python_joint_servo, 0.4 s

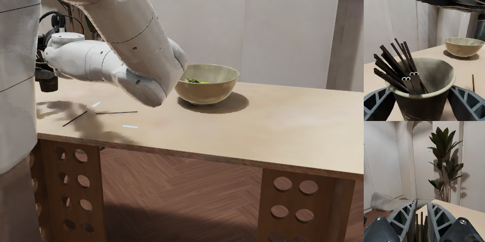R joints -51 -81 20 -81 43 -4 -21, 523 229 212, 73 69 0, 68 -73 -7, 15. L joints 90 -64 -96 -84 -16 7 -46, 516 244 104, 78 -57 -26, -59 -80 0, 63. Camera -513 -510 450, 88 29 -38, 31 -95 0
right.servo_j([-0.890, -1.411, 0.345, -1.407, 0.746, -0.062, -0.361])
right.gripper.move(0.015)
left.servo_j([1.576, -1.111, -1.683, -1.458, -0.281, 0.115, -0.795])
left.gripper.move(0.063)

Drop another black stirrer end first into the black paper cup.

right.servo_j([-0.934, -1.345, 0.409, -1.677, 0.900, 0.305, -0.629])
right.gripper.move(0.016)
left.gripper.move(0.056)
